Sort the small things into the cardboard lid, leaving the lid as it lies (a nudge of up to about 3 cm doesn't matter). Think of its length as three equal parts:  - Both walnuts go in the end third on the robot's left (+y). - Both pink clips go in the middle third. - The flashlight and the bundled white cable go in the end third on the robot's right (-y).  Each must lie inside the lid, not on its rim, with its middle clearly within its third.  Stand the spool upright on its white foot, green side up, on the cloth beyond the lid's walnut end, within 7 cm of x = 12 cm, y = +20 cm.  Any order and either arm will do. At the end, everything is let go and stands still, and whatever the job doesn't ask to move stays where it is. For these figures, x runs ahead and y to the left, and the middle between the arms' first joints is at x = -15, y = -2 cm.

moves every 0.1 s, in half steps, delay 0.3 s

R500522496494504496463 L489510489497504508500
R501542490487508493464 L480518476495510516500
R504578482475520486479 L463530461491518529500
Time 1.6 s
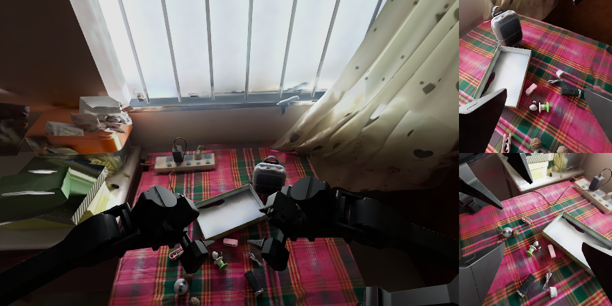C545 R517637324428562530538500592086 L485643324562567542556499417086

R506602478468530479500 L452536450489524539500
R506616472466540473505 L458532454489522533500
R506616472467544469500 L469526465490516521500
R506616472475546468500 L485512483495508510500
R508618473480546470500 L494502496
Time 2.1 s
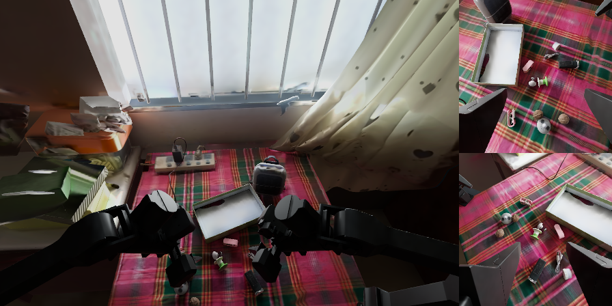C545 R518656320444578528556511582049 L476651315549583528543505410086

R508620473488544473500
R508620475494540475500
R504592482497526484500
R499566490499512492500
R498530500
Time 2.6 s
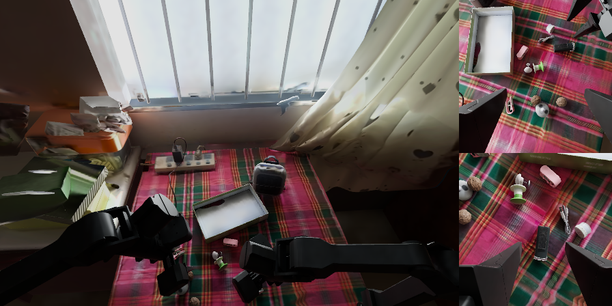C545 R521686312478592531585502553049 L474652313546585524540504409086

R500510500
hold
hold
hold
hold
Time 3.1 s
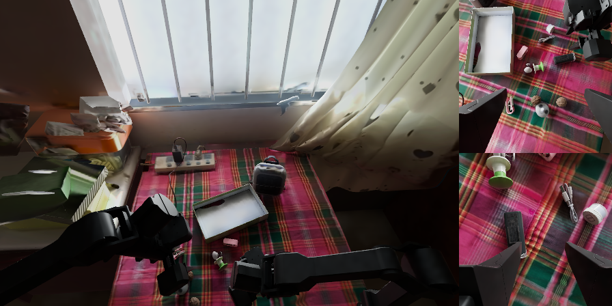C545 R521695311483593532587499549049 L474652313546585524540504409086

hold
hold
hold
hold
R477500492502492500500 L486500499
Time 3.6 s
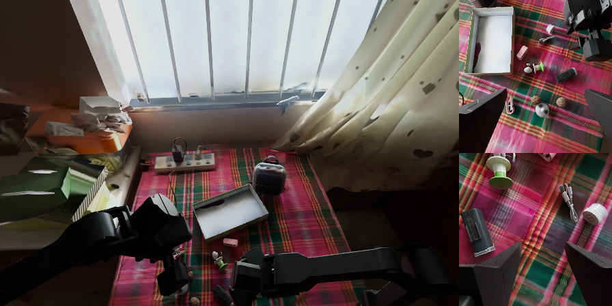C545 R521695311483593532587499549049 L474652313546585524540504409086

R458500480502484500500 L472500498
R421496465500468502500 L446502495
R398494453500456502500 L428504494500502502500
R409494458502462502500 L438502495
R434498468502474500500 L456502496
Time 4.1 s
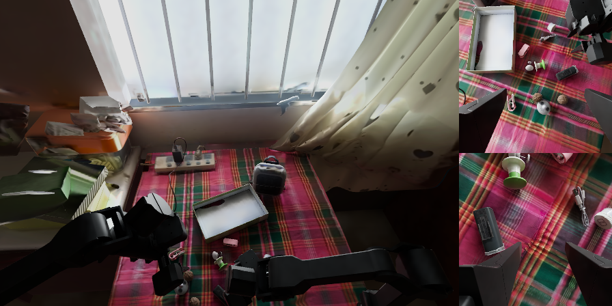C545 R513695308480593531582499557049 L469652313547585525541504409086

R467500487500490500500 L480502496
R488500495 L494502497
hold
hold
hold
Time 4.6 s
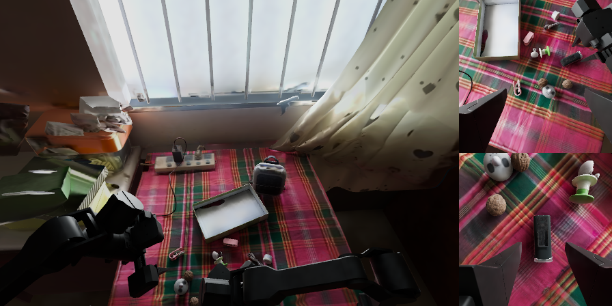C545 R498694301473593526568500573049 L459652312546585524539504408086

R496518504
R493540507
R491548509
R491546509
R494534505
R494526503
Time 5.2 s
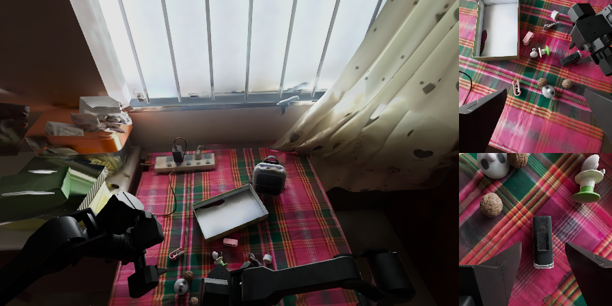C545 R498700302473593526569500573049 L459652312546585524539504408086

R496512504
R498506500
hold
hold
hold
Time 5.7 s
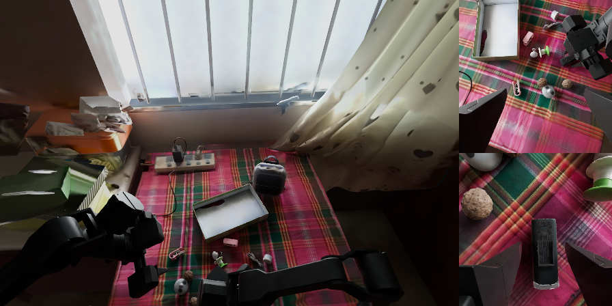C545 R496706303473593526569500573049 L459652312546585524539504408086

R500500500500500498466
R500500500500502498466
R500500500500500500479
R500500502500500500494
R500500500500500500494
R500500498500500500494
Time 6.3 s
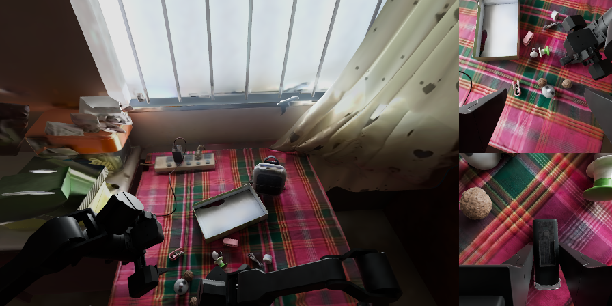C545 R497706303474593526569499572022 L459652312546585524539504408086

R501480506
R503460510500502500490
R510438545500514500490
R517432580500524500490
R521442610500532502504
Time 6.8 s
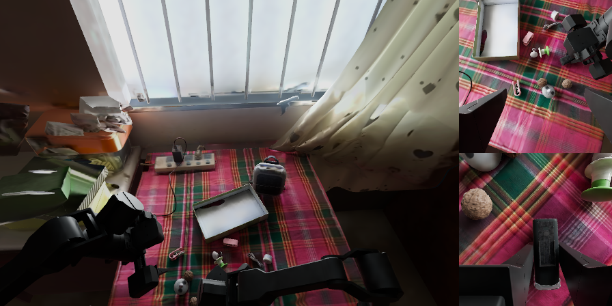C545 R497703304474593526569499572022 L459652312546585524539504408086

R524460622502534502500
R527476627500534500500
R527482629500534500500
R527488629500534500490
R525494629500534500490
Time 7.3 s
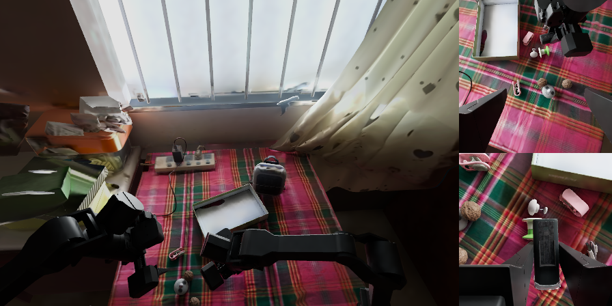C545 R502690330481593532585499552022 L459652312546585524539504408086

R525500629500534500504
R527506629500532500500
R525516627500530500500
R525524627500528500490
R521536608502522500490
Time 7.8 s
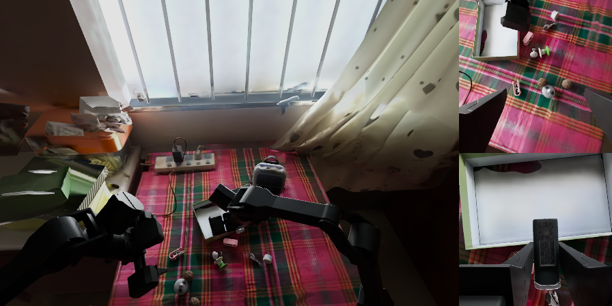C545 R509690362491593536597499526022 L459652312546585524539504408086

R519544588502518500504
R508546553500510500500
R503542530500506502500
R499530512500502502490
R500526504
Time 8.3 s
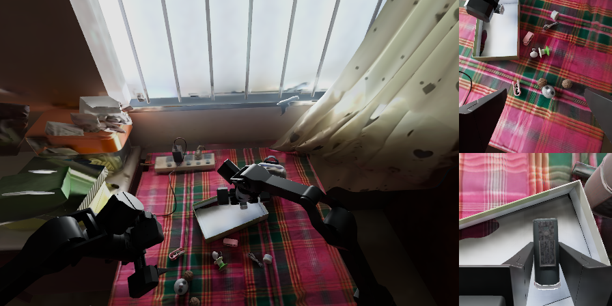C545 R514700386499593537600499507022 L459652312546585524539504408086

R500514500500500500504
R502504500
hold
R500500500500502500490
hold
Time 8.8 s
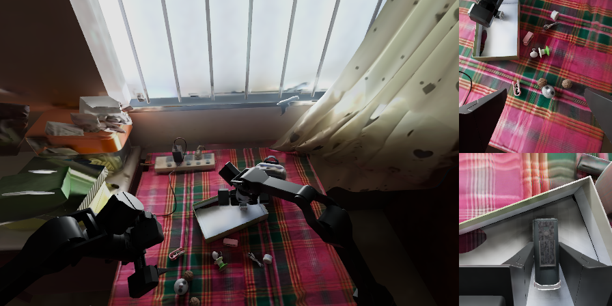C545 R514705387498593537600499507022 L459652312546585524539504408086

R500498502500500500504
hold
hold
R498500500500500500490
hold
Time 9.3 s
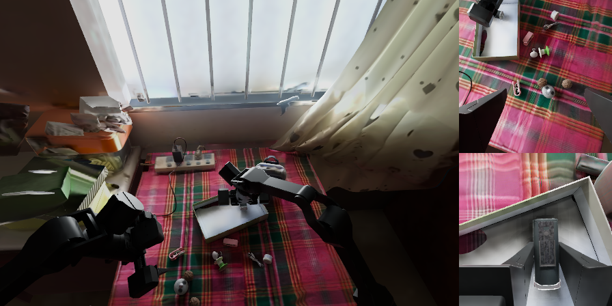C545 R514705387498593537600500506022 L459652312546585524539504408086

R500500500500500500521
R502500498500500500521
R501480494500498500515
R501460488500496500500
R498436476498474500500
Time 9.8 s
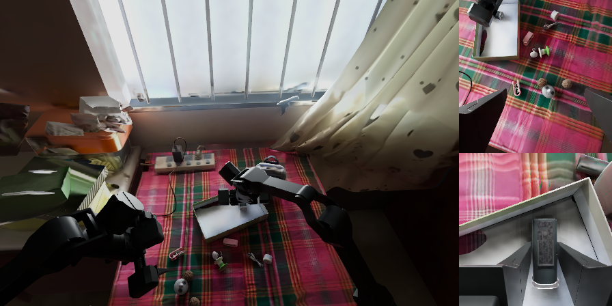C545 R514705387498593537600499506045 L459652312546585524539504408086

R499422464496452500500
R494430449496438502500
R493444441498436502500
R492466431500434504500
R488480427502434504500
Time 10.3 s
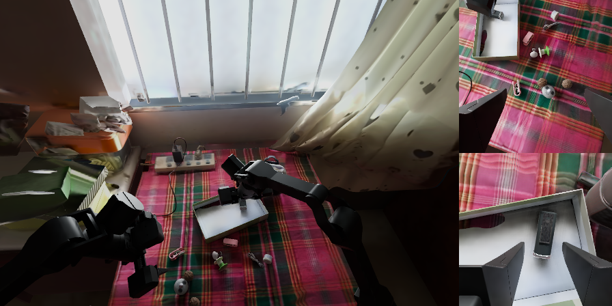C545 R513690381488594533594501533042 L459652312546585524539504408086

R488500427506434504500
R486508427507432507500
R486520427509432509500
R484524426511434509500
R486532429511438509500
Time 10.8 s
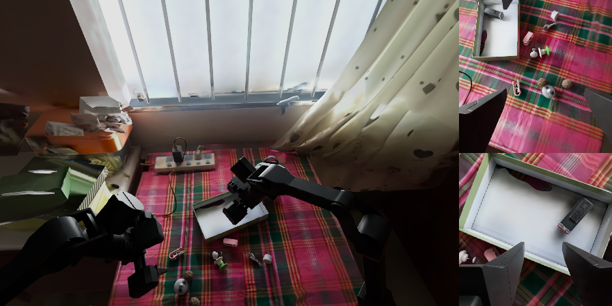C545 R510686364467592521561504579042 L459652312546585524539504408086

R484534428511442511500
R485532444507460509500
R487528461504478502500
R494514481502492500500
R499504494
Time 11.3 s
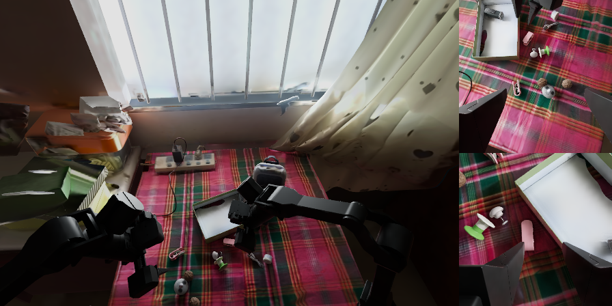C545 R506693347451587507515500599042 L459652312546585524539504408086

hold
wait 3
R492520499500500500492
R486538501500500500492
R484548501
R486544503
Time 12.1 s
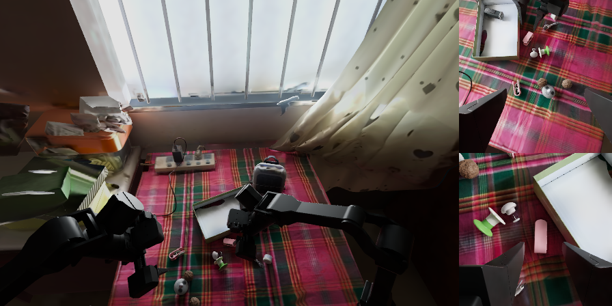C545 R505695345450587506512500599034 L459652312546585524539504408086

R490536501
R492526501
R494512499
R498504500
hold
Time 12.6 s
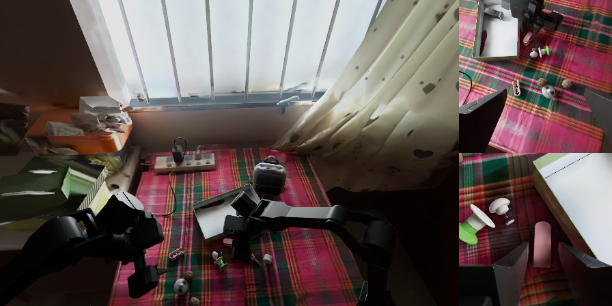C545 R502705345451587506512500599034 L459652312546585524539504408086

hold
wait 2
R500500500500500502475
R500500500500500502475
R500500500500500500488
R500500500500500500495
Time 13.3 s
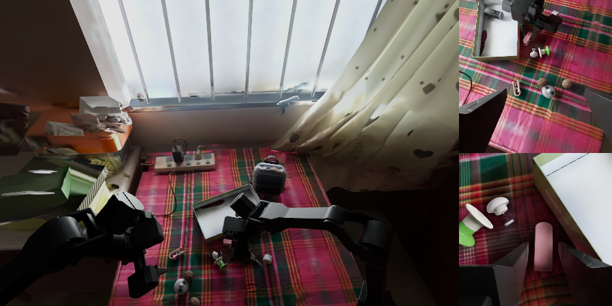C545 R502706345450587506512499599021 L459652312546585524539504408086

R500500500500500500495
R500500500500500500495
R500478500
R500456500
R499418510
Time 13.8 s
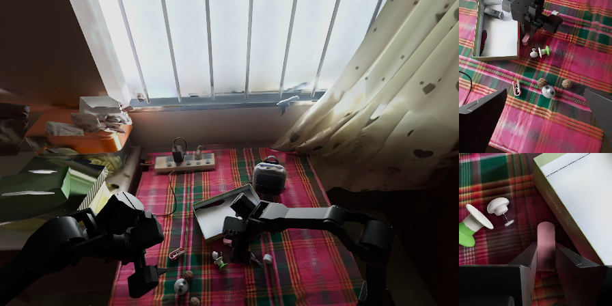C545 R501706345450586506512500599014 L459652312546585524539504408086

R498392520
R493390554502504500490
R487404583502506500490
R483446611502508500504
R480480621500510500500
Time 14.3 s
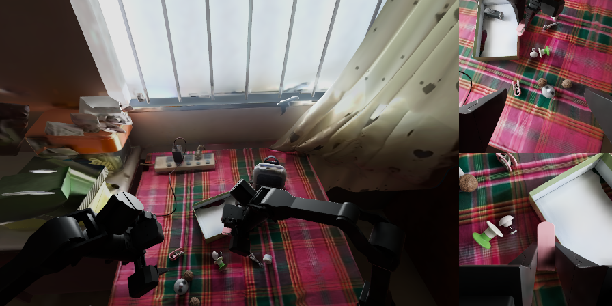C545 R500686349450586507513500599014 L459652312546585524539504408086

R480534613500508500500
R483566603
R488590565
R491592535500500500490
R495574512
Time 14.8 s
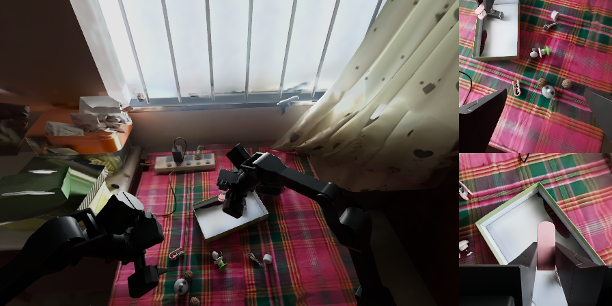C545 R496686377451586511520499598014 L459652312546585524539504408086

R497556506500500500504
R498536502
R500526500
R500514500
R500504500
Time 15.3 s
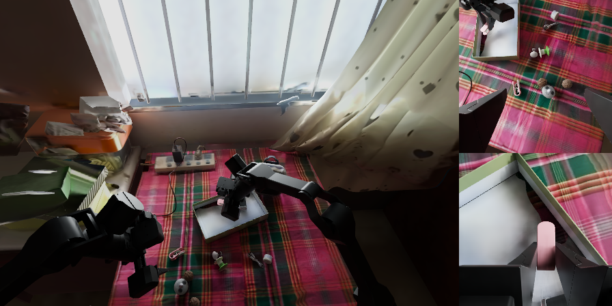C545 R495703382451586511520499598014 L459652312546585524539504408086

R500500500500500500490
R500498500500500500504
hold
hold
hold
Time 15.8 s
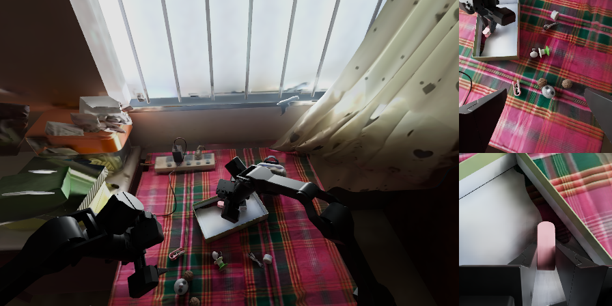C545 R495705381451586510520499598014 L459652312546585524539504408086

hold
hold
R500500500500500500528
R500498500500500500529
R506478497500500500519
R513458493
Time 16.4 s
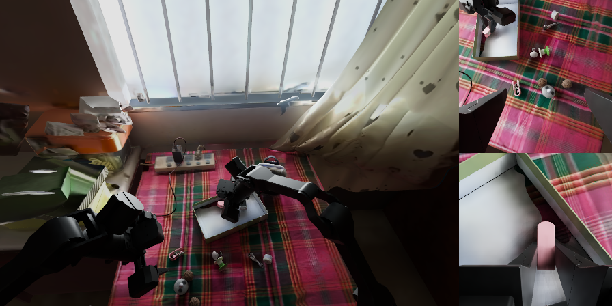C545 R495705381451587510520499598023 L459652312546585524539504408086

R525434464493510493500
R534422435483520487500
R538430407476532480500
R543442399472538474500
R547460392473542468500
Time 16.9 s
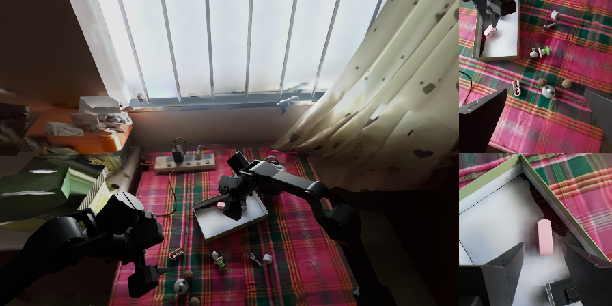C545 R500693375456589509526503596043 L459652312546585524539504408086

R548468390477542466500
R554484388485540465500
R558496384489536465500
R556536402495528469500
R551570422498520478500
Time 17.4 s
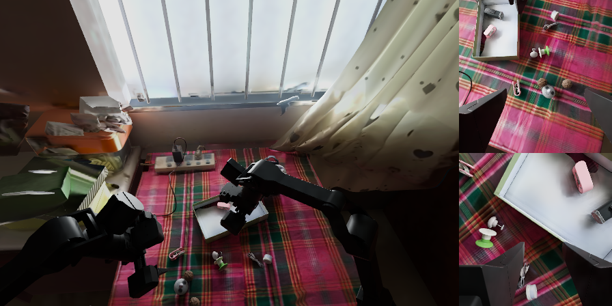C545 R511681348483599501559509580043 L459652312546585524539504408086

R531578461499510488500
R513566487
R502536502
R502514500
hold
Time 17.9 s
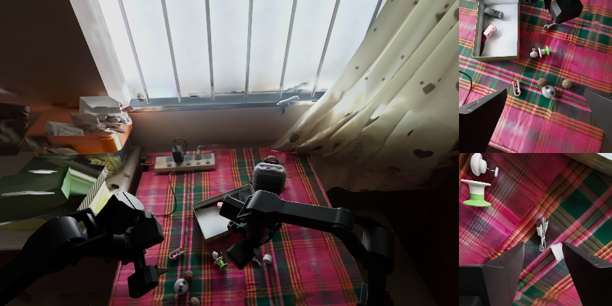C545 R521694332500600501571500570043 L459652312546585524539504408086

hold
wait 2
R500520500
R500536500
R500546500
R500546500
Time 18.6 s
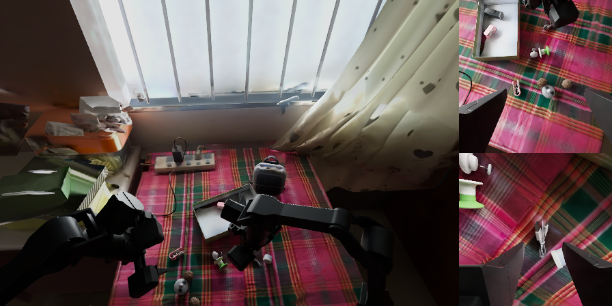C545 R521697332500600501571500570043 L459652312546585524539504408086

R500536500
R500528500
R500514500
R500504500
hold
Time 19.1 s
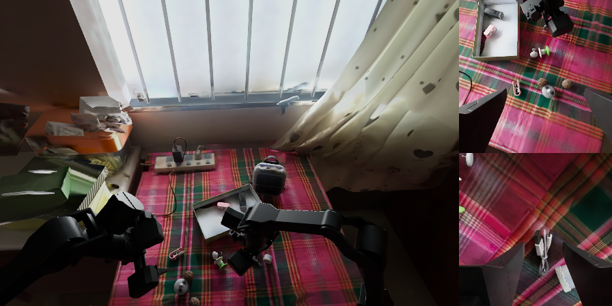C545 R521706332500600501571500570043 L459652312546585524539504408086

hold
R500500502500500500460
R500500502500500500460
R500500500500500500473
R500500500500500500487
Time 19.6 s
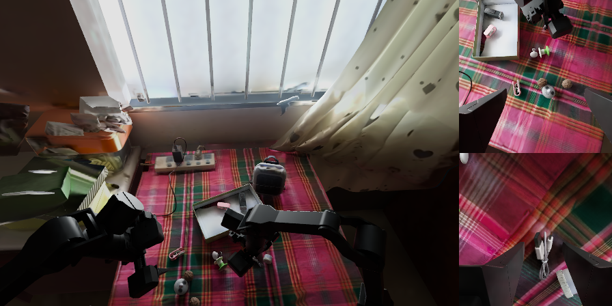C545 R521707332500600501571499570027 L459652312546585524539504408086

R500500500500500500488
R500500500500500500488
R498482500
R496464500
R497438532502510502490
R501424564502520502490
R504426597506530504490
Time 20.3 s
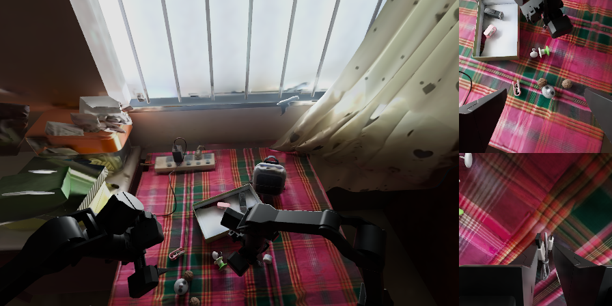C545 R520704332500600501571499570013 L459652312546585524539504408086

R507436605508532505490
R508452615510534505490
R508460619509536507490
R508494617508532505490
R508522615508530505490
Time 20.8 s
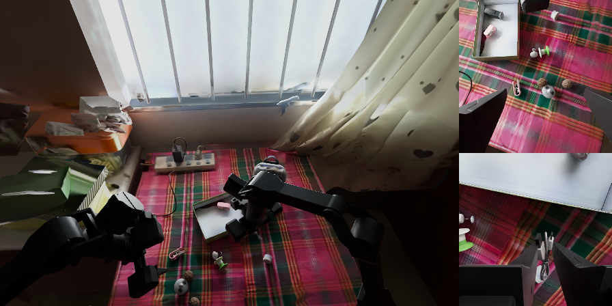C545 R521688354498600506585499552013 L459652312546585524539504408086

R505556579506520503490
R500574542504510502490
R499566514
R499552506
R500532502
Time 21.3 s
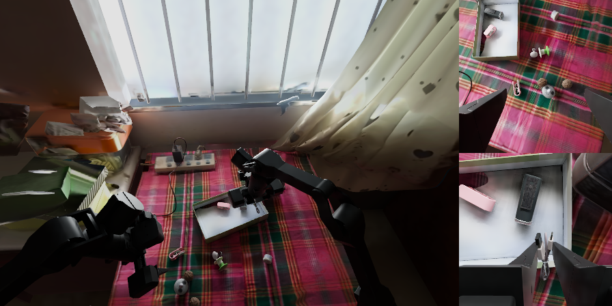C545 R523695377497599512594499533013 L459652312546585524539504408086

R500524500
R500512500
R500504500
hold
hold
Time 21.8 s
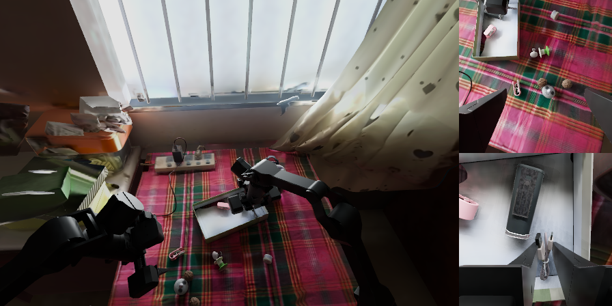C545 R523704377496599513595499533013 L459652312546585524539504408086

R500500500500500500522 L509520493497504506466
R500498500500500500522 L515538487493508509466
R502480500500500500520 L530574474486516523480
R502460498 L541598465483522535500
R514424495500494500500 L546610458482526543505
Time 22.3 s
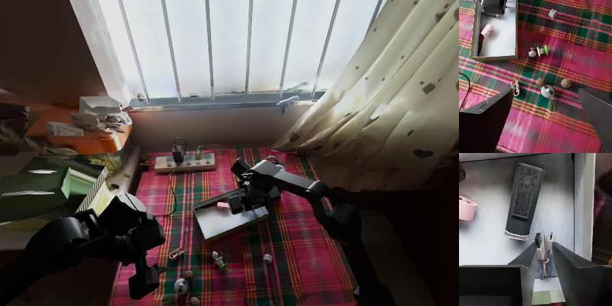C545 R523704377496599512595499533035 L461656311544587521536504407051

R523400492500488500500 L546610460486526547500
R558410499500490500500 L543610462490526545500
R590430504500494498500 L543608462492526542500
R613474514 L530586474496516526500
R621504516500502498500 L521562486499510514500
